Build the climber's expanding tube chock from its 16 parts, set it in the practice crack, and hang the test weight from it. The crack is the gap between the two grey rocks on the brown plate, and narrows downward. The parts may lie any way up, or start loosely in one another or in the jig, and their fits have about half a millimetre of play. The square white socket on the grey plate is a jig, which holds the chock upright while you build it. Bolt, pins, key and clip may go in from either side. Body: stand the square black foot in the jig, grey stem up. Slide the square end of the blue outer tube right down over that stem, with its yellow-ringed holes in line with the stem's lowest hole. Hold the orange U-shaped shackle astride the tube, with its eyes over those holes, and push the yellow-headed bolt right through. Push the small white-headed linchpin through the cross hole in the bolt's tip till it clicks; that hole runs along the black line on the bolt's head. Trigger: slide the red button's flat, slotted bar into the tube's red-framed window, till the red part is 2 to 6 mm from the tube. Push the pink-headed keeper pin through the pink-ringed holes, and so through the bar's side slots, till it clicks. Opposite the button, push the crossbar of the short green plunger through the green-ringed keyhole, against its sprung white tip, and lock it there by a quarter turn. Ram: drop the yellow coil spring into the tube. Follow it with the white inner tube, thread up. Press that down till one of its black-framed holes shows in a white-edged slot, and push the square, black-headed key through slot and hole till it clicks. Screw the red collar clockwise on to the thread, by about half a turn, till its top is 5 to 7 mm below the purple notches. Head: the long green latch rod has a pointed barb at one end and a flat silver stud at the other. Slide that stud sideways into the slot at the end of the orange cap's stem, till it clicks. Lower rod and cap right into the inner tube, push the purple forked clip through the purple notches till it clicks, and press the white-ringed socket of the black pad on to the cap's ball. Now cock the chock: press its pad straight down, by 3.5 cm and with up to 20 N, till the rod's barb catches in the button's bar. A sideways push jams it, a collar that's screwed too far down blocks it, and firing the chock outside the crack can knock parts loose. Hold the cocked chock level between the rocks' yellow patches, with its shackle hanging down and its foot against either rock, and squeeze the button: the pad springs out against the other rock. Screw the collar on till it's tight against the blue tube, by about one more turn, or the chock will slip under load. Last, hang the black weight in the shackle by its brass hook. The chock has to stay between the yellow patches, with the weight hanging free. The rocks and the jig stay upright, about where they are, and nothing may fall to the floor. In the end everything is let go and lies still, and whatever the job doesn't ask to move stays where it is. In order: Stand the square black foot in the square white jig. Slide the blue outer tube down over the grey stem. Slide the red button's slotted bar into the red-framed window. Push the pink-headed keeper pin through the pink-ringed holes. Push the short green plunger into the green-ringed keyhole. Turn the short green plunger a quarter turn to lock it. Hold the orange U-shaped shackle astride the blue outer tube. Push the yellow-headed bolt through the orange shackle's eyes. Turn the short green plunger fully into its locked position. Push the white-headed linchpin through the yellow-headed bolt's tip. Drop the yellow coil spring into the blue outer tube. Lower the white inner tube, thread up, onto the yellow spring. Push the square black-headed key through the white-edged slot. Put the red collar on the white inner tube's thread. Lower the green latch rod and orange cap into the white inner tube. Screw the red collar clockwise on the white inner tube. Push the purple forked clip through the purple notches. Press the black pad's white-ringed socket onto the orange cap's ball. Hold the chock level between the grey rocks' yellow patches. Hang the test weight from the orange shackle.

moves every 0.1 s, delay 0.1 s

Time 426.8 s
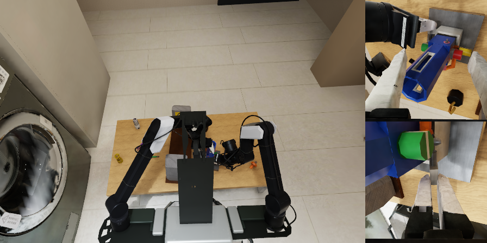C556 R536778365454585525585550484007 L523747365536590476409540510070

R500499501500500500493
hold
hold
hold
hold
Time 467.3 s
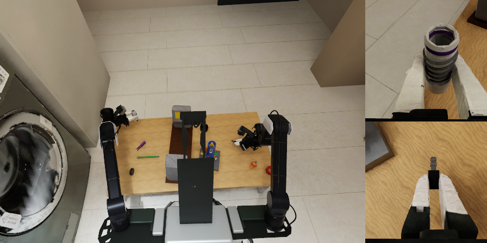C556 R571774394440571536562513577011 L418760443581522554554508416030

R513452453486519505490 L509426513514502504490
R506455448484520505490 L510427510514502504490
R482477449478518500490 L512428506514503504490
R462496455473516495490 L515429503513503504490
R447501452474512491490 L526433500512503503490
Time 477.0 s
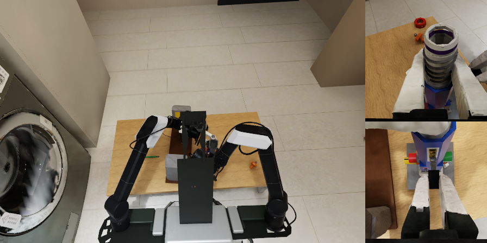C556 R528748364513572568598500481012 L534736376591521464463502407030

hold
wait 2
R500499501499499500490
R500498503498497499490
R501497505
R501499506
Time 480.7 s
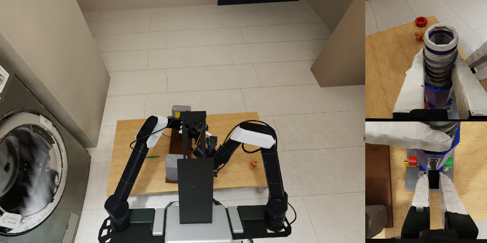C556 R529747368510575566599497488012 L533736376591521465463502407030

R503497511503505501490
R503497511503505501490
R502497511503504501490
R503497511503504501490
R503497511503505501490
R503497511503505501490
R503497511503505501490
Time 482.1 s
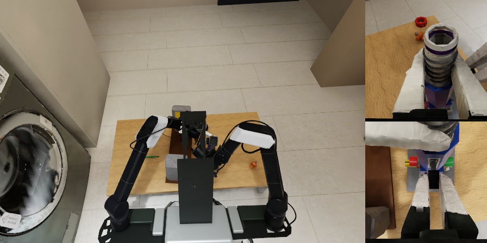C556 R529747367511574566599499485012 L533736376591521464463502407030

R501497499 L501500500500496500490
R501497499 L501500500500493500490
R500497499 L500500500501491500490
R500498498 L500500500501490500490
R499498498 L499500501501491500490
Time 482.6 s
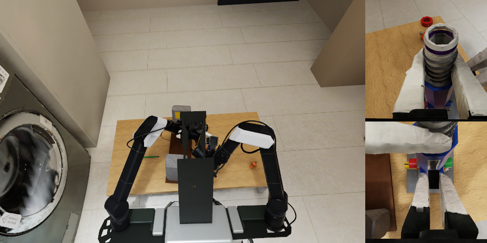C556 R529747368512573567598499483012 L534736376594521473472501404030

R499498498 L499500501501493500490
R499499498 L500500500501496500490
R499499499
hold
hold
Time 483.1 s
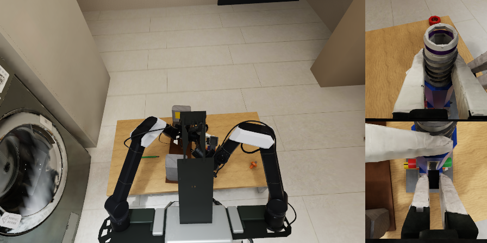C556 R529747367513574567599499483012 L534736376596521481480503402030

hold
R500499501
R501499503
R501499505
R500499506
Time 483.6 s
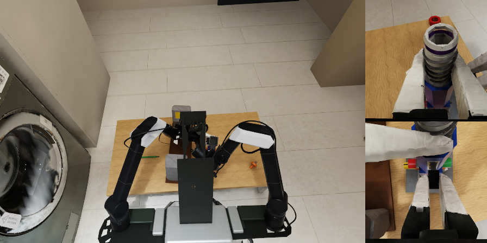C556 R529747367513574567599498483012 L534736376596521481480503402030

R500499507
R501499507
R500499506
R500499504
R500499503
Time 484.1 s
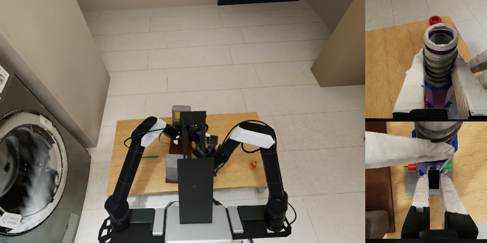C556 R529747369512574567599498484012 L534736376596521481480503402030

R500499503
R500499503
R500499502
R499499502
hold
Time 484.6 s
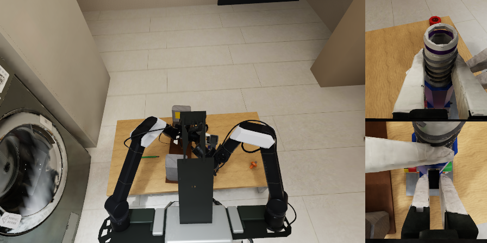C556 R530747369512574567599499483012 L534736376596521481480503402030

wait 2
R500500500500500500514
R500500500500500500508
R500501499499500500505
R501507495498498498500 L500498502
R499501490498498498500 L500498502
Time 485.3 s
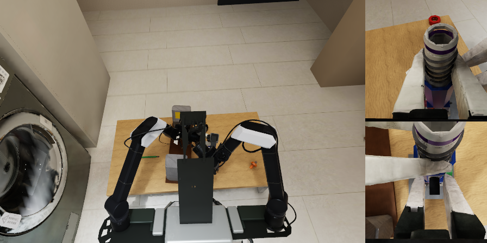C556 R529745371513572568598500481020 L534737376596522481480503402030

R498493486 L500498502
R497488484 L500498502
R495487486 L500498502
R497492491 L500498501
R498497496 L500498501
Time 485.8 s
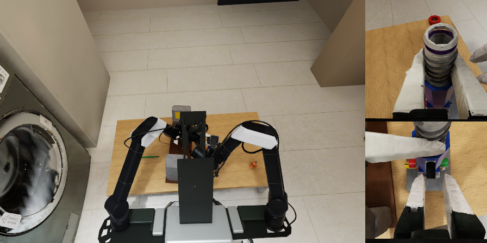C556 R529742366513573567598498482020 L534737376596522481480503402030

R500500498 L500498501
hold
R500500498
R500500498
hold
L500497501
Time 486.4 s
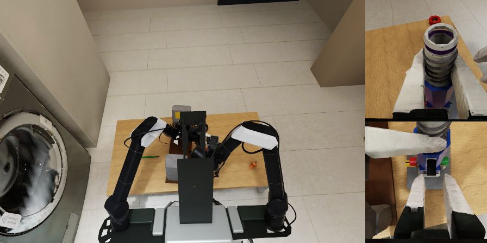C556 R529741365513573567598498483020 L534736376596522481480503402030

L500494501
L500495500
L500497500
hold
hold
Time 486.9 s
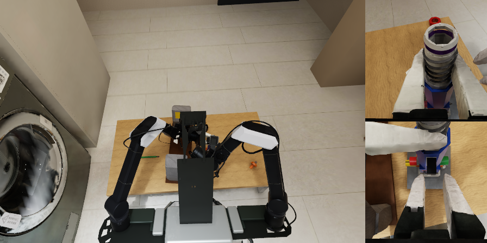C556 R529741365513573567598498483020 L534735376596521481480503402030

R508500496500499496500 L500500500500500500514
R517499493500497493500 L500500501500500500508
R532498487501494486500 L500499501500500500506
R544496482501491481500 L501495501
R556494480501488475500 L494492503
R565490481502487473500 L486492504
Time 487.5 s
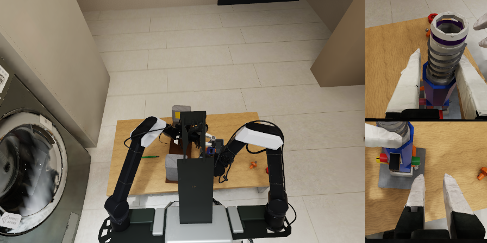C556 R543739361522568570597478491020 L533737376595523481480501402038

R570497487495497478500 L481492506
R571504493490508484500 L481492506
R568511500488522494508 L489495503
R563515500487530502508 L496496501
R559511501491535508510 L500497499
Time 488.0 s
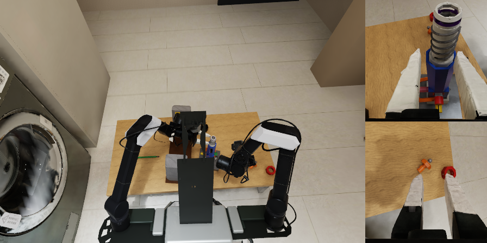C556 R574741357545569557588453488025 L527734378596523482481502402038

R558507500494536509506 L500498499
R557500500500536511509 L500498500
R556495501504536512506
R558481504513533512509
R561472506519531510506
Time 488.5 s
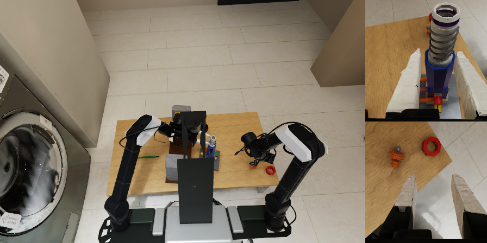C556 R600743356550584522576470442039 L527734378596523481480502402038

R560457506525525504509
R559448504527520498506
R551452505523512496509
R547462505516506494506
R531508507500501502508
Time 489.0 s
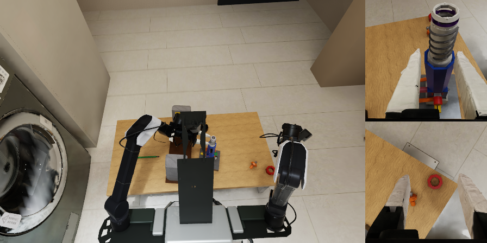C556 R624724361550577539556506418053 L527734378596522481480502402038

R516549508486497511506
R501575505479493518506
R495576502480492519500
R490573497482492518500
R488573493483492518500
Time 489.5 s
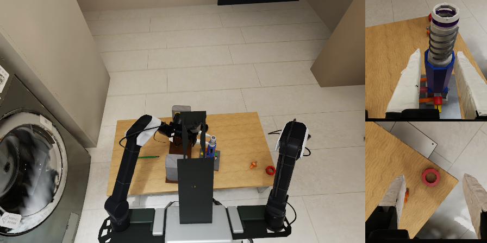C556 R628748364529593524563500422062 L526734378596522481480502402038

R484567488484493517500
R484561485486494515500
R485548486489495512500
R488539487491496509500
R493528493495498505500
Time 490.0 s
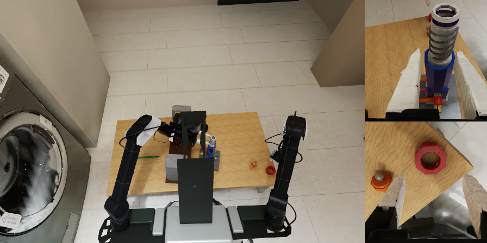C556 R621776358504600502570499429062 L526734378596522481480502402038

R497521498
R500511500
R500504499
hold
hold
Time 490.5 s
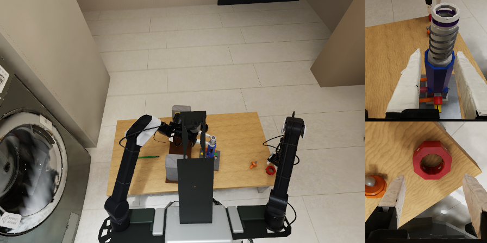C556 R619783357501600500571499430062 L526734378596522481480502402038

R499509499
R498517499501499499500
R497524498
R497526495
R498520496
R499514496
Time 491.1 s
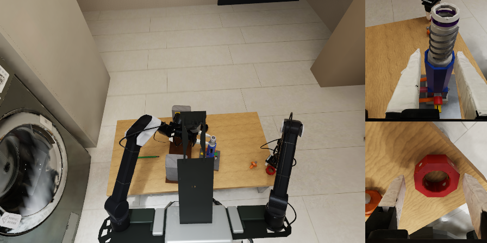C556 R619791358502600502572500431062 L526734378596522481480502402038

R499507498
R500503499
R500502499499500500460
R500501499499500500460
R499501498499500500460
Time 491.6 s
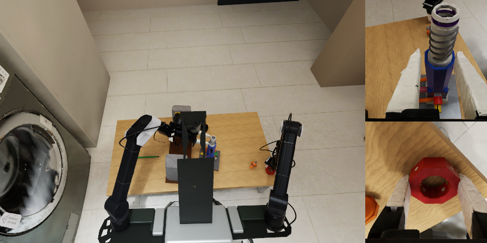C556 R619793358502600501572500431050 L526734378596522481480502402038

R499501499500500500460
R499501499500500500460
R499491499
R500481500
R500476500
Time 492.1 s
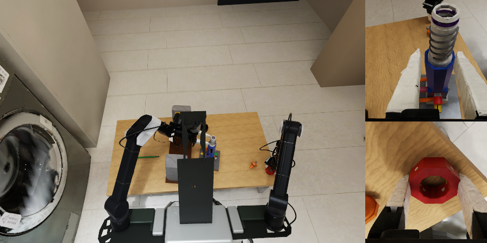C556 R619792357501600500572499431050 L526734378596522481480502402038

R502476502
R502486499
R502494499
R501498499
R501498498
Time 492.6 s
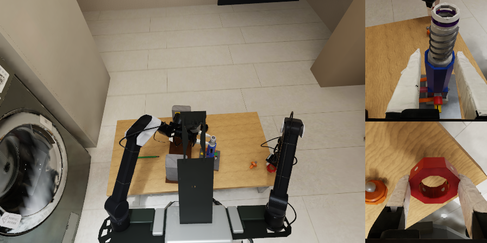C556 R619786358502600501572499431050 L526734378596522481480502402038

R502498498
R501499498
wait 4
L500499501495499501500
L500498502491498502500
L499496504485495504500
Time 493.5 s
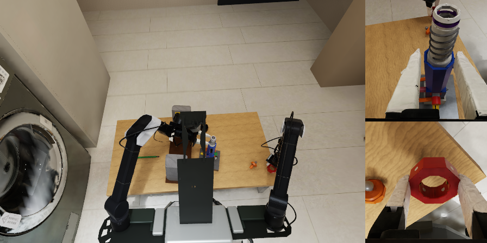C556 R619785357502600501572499431050 L526734378596522481481497402038

L498495505480494506500
R501491501 L496492507475492508500
R501482501 L496491509471490509500
R497475512500493500490 L495490508470490509500
R492474521500485500490 L495491508470490509500
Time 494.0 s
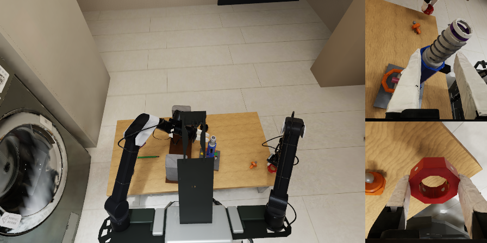C556 R618781356501600499573499432050 L525731380595525482497452413038

R483481538502475500490 L494491507470489510507
R474489547501467501490 L494491507471489510507
R466493550501463502490 L494491506471489509509
R462492549502464502490 L494491506470488509505
R457490545502464502490 L493494505470488510507
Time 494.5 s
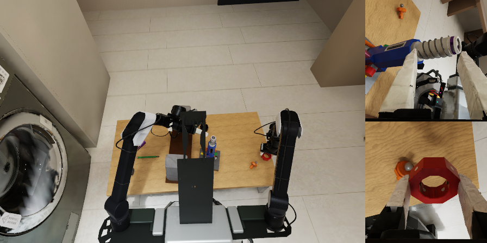C556 R608773374501600499597499476050 L522727383594531484522413455047

R454487543502464502490 L493494505471488510505
R451483539502464502490 L493496504471488510508
R448480536502464502490 L492498503471488509506
R446477531503464502490 L492501503471488510508
R444475528504464503490 L492503503471487510505
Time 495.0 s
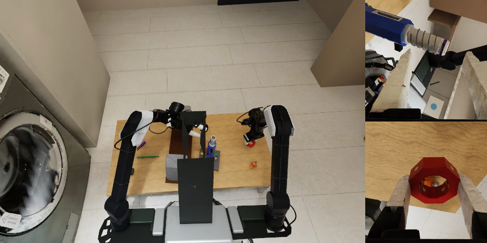C556 R586765391499600500592501539050 L519725384591538484541410515058

R444471522504464503490 L493503503471487510507
R443468519504464502490 L492505502470487510505
R443465513505464502490 L492505503471486510506
R443463510506465502490 L492507501471486510500
R446460504506465502490 L492507501471486510500
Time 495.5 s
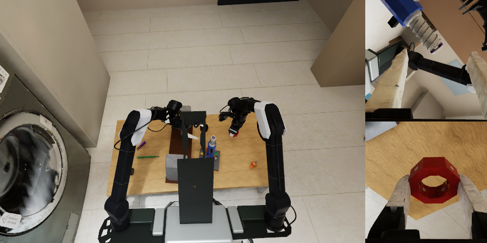C556 R561750399495600504549499587050 L515726385588544483543441569068

R447459500506464503490 L492507501471486511500
R450457495506465502490 L493506501474488510500
R453455491507465502490 L494505501476489508500
R456454487508465503490 L495505501481490507500
R459453484508465503490 L496505501485492506500
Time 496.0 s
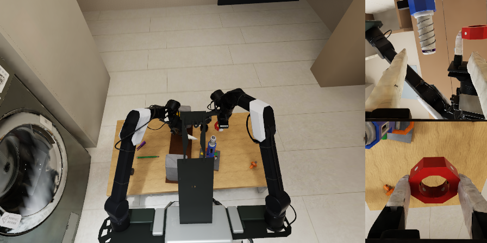C556 R538729396489599509487490599050 L511728385585549480529488595069

R465454479509465502490 L497503500489494504500
R468455477509466502490 L498503500492496503500
R482475473503470498490 L498502500496498502500
R492492473499475494490 L499502500
R505513476493483490490 L500502500
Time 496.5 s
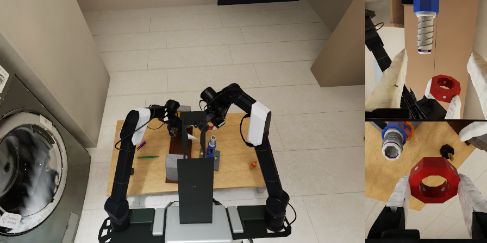C556 R526711385484598511435481574050 L510728385584550479522504597069

R508525479490490489490
R509524485492494491490
R509518489494496493490
R504508495497499496490
R500502499
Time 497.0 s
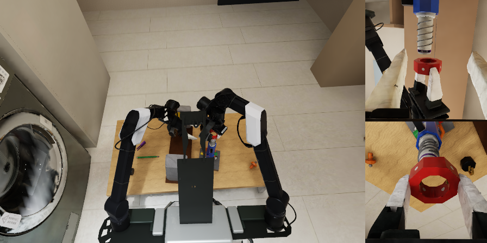C556 R530720377498600498423500564050 L510728385584550479522504597069

hold
R498501500
R498501500
hold
hold
hold
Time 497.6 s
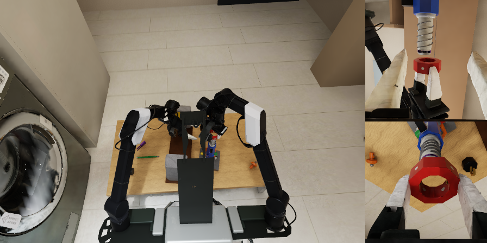C556 R530720377499600498423501564050 L510728385584550479522504597069

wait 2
R500501498501500501490
R500502497
R501503495502499501490
R500502496503499502490
R500500496
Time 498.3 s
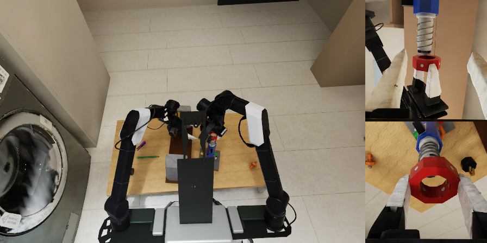C556 R530722376498600500424498565050 L510729385584550479522504597069

R501499498
hold
hold
R499502498499500500490
R499504497498500500490
R499504498
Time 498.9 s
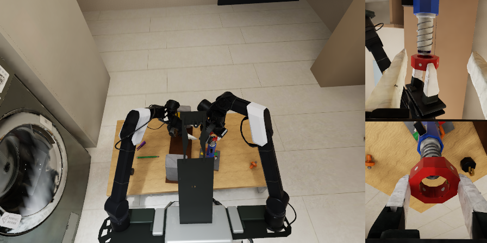C556 R530722376497600500424498565050 L510729385584550479522504597069

R500503499
hold
hold
hold
hold
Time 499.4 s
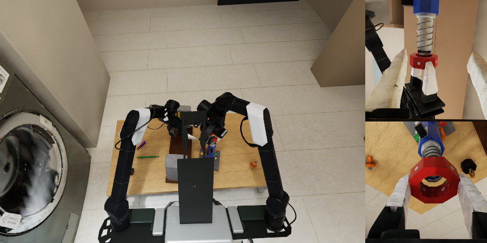C556 R530722375497600499424498564050 L510729385584550479522504597069

R500502500
R500504500
R501505500
R501505501500500499490
R502504502
R501504502
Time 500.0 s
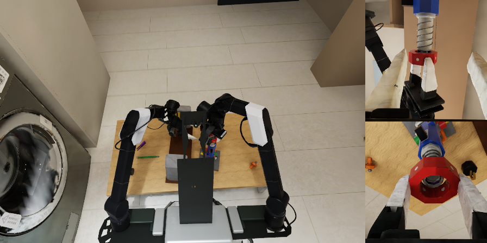C556 R530724375497600499423498564050 L510729385584550479522504597069

R502503501
R502501500
R501501501
hold
hold
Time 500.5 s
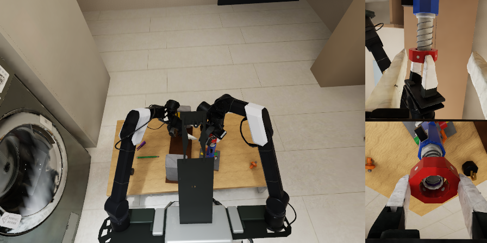C556 R530725375498600499423499564050 L510729385584550479522504597069

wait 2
R500503500
R500506500
R501508500
R501507500
R500507500
R500508500
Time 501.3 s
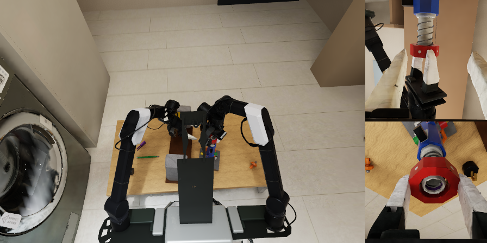C556 R530728375497600499423498564050 L510729385584550479522504597069

R501508500
R501508499
R500506500
R500505499
R500504499
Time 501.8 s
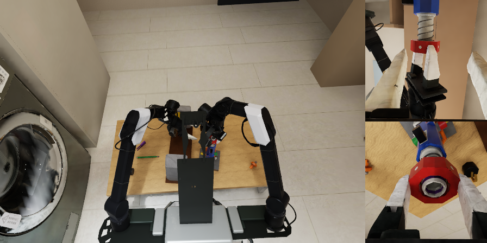C556 R530729376497600500424497565050 L510729385584550479522504597069

R500504500
R500504499
R500504499
R500504500
R500503500
R500502500
hold
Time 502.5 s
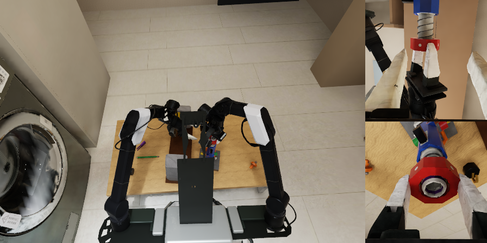C556 R530730375497600500424498565050 L510729385584550479522504597069

hold
R500501500500505500490
R500501500500510500490
R500501500500517499490
R500500500500522499490
R500500500500527500490
